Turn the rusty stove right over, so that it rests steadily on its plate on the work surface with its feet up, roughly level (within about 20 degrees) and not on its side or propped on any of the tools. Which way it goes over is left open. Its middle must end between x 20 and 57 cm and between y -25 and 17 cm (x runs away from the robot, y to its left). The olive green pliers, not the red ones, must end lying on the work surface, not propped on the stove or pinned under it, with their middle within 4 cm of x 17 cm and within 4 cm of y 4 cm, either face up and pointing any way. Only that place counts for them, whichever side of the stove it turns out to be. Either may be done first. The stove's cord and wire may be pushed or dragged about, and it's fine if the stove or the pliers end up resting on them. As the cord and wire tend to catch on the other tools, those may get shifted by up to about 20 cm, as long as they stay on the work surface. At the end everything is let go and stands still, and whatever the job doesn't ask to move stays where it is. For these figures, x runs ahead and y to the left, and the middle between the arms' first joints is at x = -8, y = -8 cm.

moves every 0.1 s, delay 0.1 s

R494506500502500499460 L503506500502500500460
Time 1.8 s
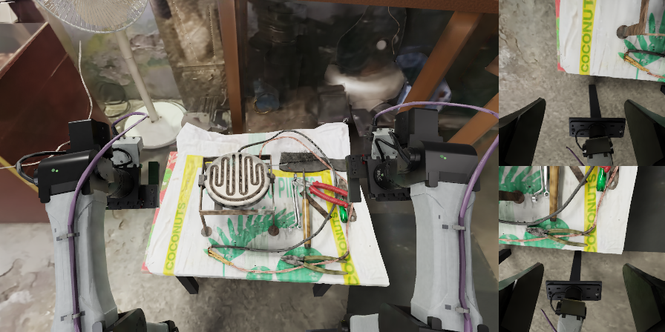C552 R567635335496588547600502505087 L432637331497588547600501505087

R489513501505500499460 L507512501505500499460
R472529502512500499473 L516528502512500499473
R460536504521502499500 L524534504522500500500
R452539508527503500500 L529537508529499501500
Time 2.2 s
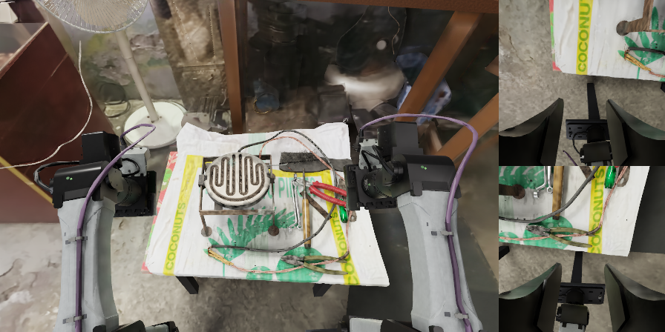C552 R559648332494588547599501511046 L436651328500589546600499503046

R453536518532506501500 L527533518533498501500
R455535527534509503500 L524531527535496501500
R454536530534510504500 L522532531535496500500
R454534531535511506500 L522531531535495500500
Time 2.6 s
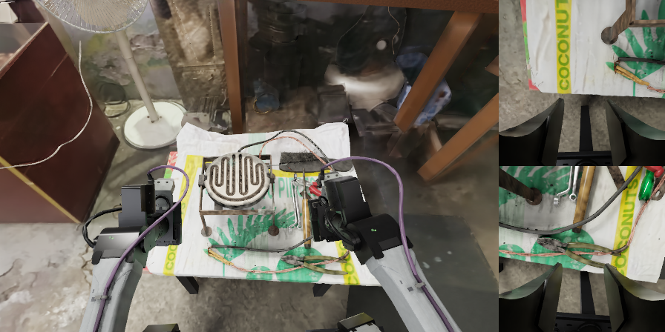C552 R542669329493577563599496515046 L447671327500577563600500500046

R454531532536511507500 L522527531536494499500
R454528532536511509500 L522524532537494498500
R452526532537511510500 L522522532537494497500
R457519531533511510500 L518512532535493496500
